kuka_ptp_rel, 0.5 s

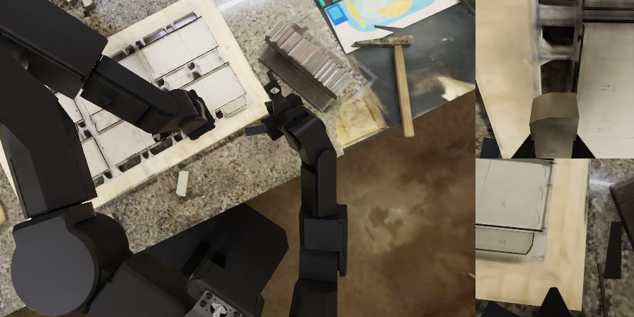R joints -32 0 35 -89 -33 27 74, 432 113 85, 24 64 -73, 94 -35 0, 0. L joints 97 -51 -134 130 -75 -46 31, 316 233 66, 19 -8 -98, 45 90 2, 22. Camera 207 55 864, 9 6 -99, 56 -83 0

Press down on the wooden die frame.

R: PTP_REL {A1 0.27, A2 0.48, A3 4.00, A4 4.55, A5 2.90, A6 -1.16, A7 -6.98}
L: PTP_REL {A1 -6.33, A2 -2.25, A3 5.44, A4 -0.95, A5 -6.49, A6 0.37, A7 4.12}
L: GRIP(10.9)
